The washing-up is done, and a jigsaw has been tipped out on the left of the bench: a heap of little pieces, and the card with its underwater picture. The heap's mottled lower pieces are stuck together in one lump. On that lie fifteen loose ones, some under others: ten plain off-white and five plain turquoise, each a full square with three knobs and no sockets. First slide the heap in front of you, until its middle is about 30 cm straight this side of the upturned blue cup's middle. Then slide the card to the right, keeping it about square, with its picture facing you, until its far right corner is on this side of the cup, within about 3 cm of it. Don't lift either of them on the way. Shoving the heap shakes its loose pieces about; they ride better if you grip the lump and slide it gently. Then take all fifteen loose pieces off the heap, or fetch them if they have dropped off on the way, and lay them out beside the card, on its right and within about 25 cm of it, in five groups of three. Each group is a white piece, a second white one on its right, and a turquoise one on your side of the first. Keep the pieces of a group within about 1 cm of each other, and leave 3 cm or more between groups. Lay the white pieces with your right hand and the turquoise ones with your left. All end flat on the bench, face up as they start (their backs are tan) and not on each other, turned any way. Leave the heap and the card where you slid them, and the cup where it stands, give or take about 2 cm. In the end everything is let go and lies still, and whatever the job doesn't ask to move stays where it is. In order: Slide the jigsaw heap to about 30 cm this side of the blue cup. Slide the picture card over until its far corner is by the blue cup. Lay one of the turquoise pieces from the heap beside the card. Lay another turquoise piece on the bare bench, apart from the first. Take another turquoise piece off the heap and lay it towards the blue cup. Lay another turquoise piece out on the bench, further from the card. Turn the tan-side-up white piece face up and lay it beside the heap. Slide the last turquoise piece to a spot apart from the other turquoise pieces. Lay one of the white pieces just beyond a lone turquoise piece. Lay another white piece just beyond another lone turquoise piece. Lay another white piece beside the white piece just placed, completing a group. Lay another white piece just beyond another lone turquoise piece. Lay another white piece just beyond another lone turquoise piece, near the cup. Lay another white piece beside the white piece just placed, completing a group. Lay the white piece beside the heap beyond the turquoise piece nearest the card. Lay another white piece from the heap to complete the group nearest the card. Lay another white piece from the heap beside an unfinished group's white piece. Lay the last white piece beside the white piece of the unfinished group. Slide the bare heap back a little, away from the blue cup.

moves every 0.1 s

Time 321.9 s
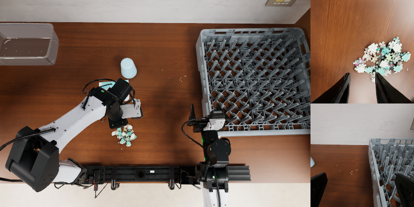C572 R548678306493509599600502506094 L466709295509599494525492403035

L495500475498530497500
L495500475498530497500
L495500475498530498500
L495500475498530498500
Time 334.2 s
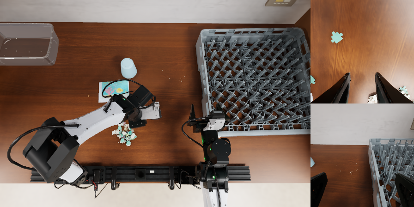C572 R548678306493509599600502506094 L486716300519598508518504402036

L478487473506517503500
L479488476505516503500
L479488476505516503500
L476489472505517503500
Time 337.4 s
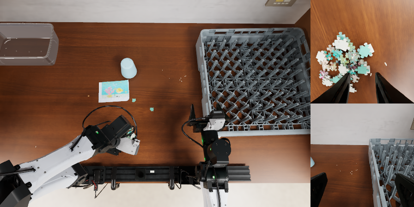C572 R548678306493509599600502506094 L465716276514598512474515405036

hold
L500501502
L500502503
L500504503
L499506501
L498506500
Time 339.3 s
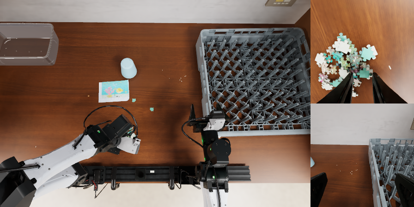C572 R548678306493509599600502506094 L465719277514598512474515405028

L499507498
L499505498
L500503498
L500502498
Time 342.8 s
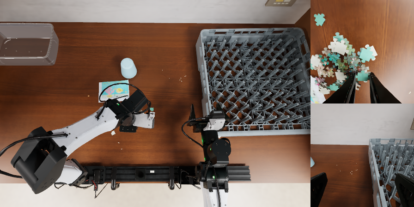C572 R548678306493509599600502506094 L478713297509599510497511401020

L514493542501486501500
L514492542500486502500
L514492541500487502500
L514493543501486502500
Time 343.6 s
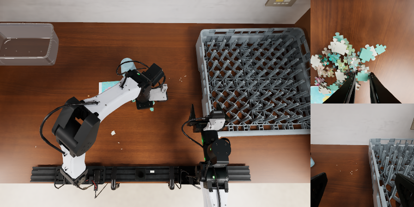C572 R548678306493509599600502506094 L491713319503600506520505402020

L513494542501486501500
L512496540500485501500
L509497536499484501500
L508497531501486501500
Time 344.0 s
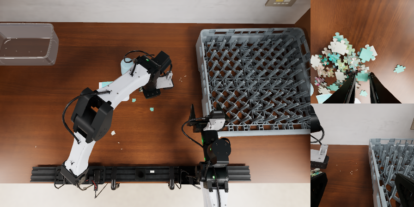C572 R548678306493509599600502506094 L496713329501600504530503405020

L505502522501488501500
L503505516500489501500
L500504511500491501500
L497506508501493501500
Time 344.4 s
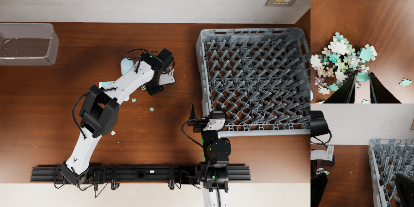C572 R548678306493509599600502506094 L498716333500600502539502408020

L496505507501495500500
L496506505501497501500
L495506504
L494509502
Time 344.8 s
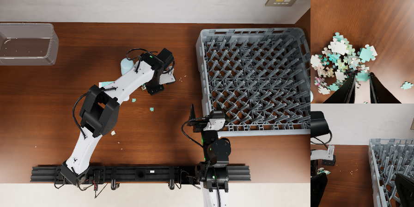C572 R548678306493509599600502506094 L499716334501600504541503409020

L494512502499498502500
L493512501499498502500
L493512501499498502500
L493510501499498502500
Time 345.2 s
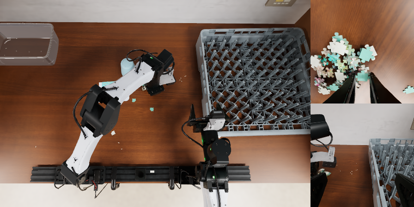C572 R548678306493509599600502506094 L499718334501600503541503409020

L493509501499498502500
L493509500499498502500
L493508500499498502500
L493507500499498502500
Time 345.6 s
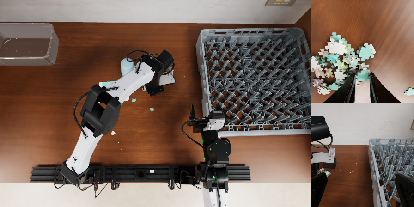C572 R548678306493509599600502506094 L499719334501600503541503409020

L493506501
L493506501499498502500
L494505501
L496504501
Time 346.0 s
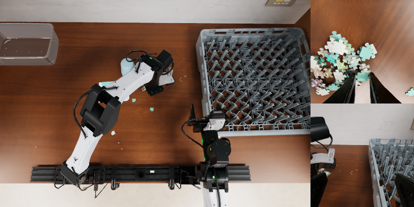C572 R548678306493509599600502506094 L498720334501600503541502409020

L496503501
L497503500
L497503500
L497503500
L498503500
L498503500
L498502500
L498504500
L498506501
L498507500
L498508500
L498508500
L498507499
L497507500
L497507499
L497507499
L497507499
L497507499
L497507499
L497509499
L497510499
L497511499
L497512499
L497512499
L497512499
L497512499
L497511499
L497511499
L497511499
L497511499
L497511499
L497514499
L497516499
L497516498
L497515498
L497515498
L497515498
L497515498
L497515498
L497515498
L497515498
L500498500501500499500
L504482502503500497500
L505482501503501498500
L506483500503502498500
L508483498504506498500
L511483495504509498500
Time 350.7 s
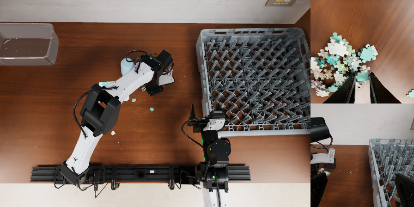C572 R548678306493509599600502506094 L498720335501600503542503409020

L513483489503515499500
L514483485503520500500
L518482480503525500500
L522482475503528500500
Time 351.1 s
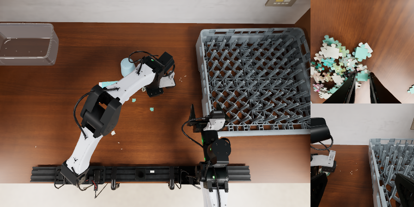C572 R548678306493509599600502506094 L498720333498600504529505404020

L529482472502531499500
L534481470502532499500
L537481468502532498500
L538481468502531497500
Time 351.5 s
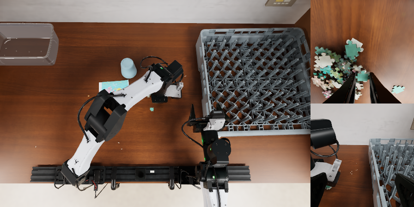C572 R548678306493509599600502506094 L505720325496600505503506400020

L535481466502531497500
L533481463501531496500
L528481457501530496500
L527481454501529494500
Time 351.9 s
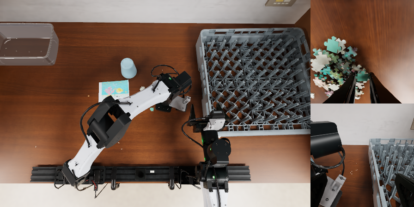C572 R548678306493509599600502506094 L510720316495600507477506403020

L520482451500527494500
L514482451499524494500
L505482451499520494500
L500483451499516494500
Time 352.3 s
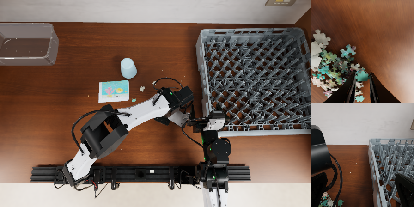C572 R548678306493509599600502506094 L510721303497600508459506409020

L493483453499512495500
L489484456499508494500
L484484460499506494500
L481485463499505494500
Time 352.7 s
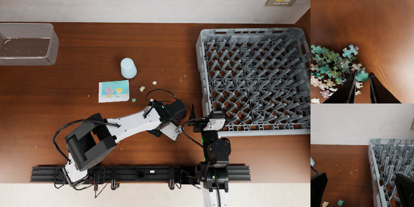C572 R548678306493509599600502506094 L503720293497600507455505411020

L479485467499504494500
L477486471500503494500
L475486475500503494500
L473487478500503494500
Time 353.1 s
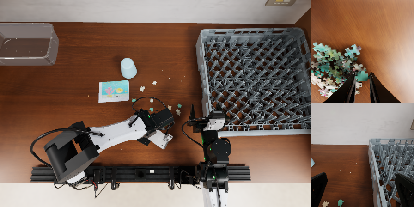C572 R548678306493509599600502506094 L490720284496600506454504411020

L472487482501504494500
L471488487501504494500
L473488491501504493500
L475488493501505493500
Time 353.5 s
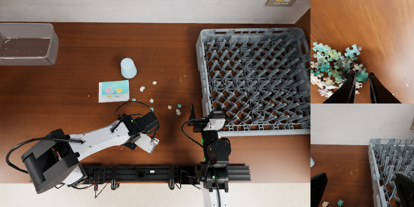C572 R548678306493509599600502506094 L476720280496600505455503411020

L479489495502505493500
L483489496502506493500
L494489498502506493500
L496490498502506492500
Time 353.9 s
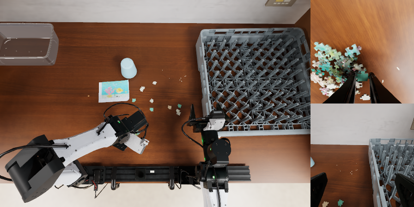C572 R548678306493509599600502506094 L468720279496600505455503411020

L497491498501506492500
L498490498501505492500
L500491498501505492500
L501491498501505492500
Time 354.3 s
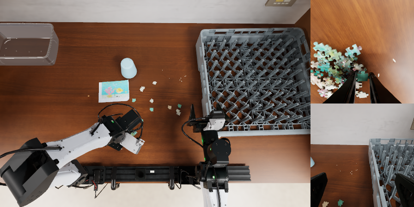C572 R548678306493509599600502506094 L464720279497600504455502411020

L502492499501505492500
L504492499502505492500
L505492499502505493500
L504494497501505494500
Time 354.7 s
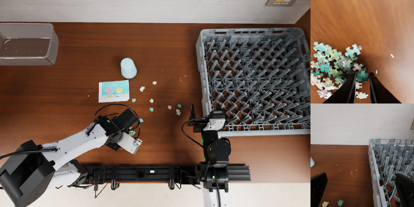C572 R548678306493509599600502506094 L462720279499600504455503411020

L505497496499505496500
L504498496499505497500
L504498496499504497500
L505498496499504497500
